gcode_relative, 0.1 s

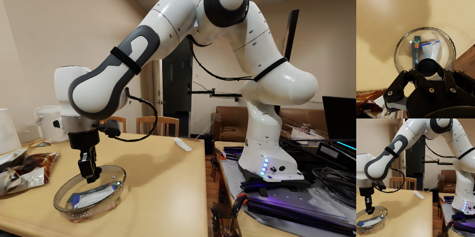R 621 211 100, 0 0 -100, -62 78 0, 56. Camera 274 512 388, 15 -96 -23, -99 -16 1

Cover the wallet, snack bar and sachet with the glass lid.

G91 G1 X-0.6 Y-0.2 Z-5.1 A0.0 B0.0 C0.0 S35.6
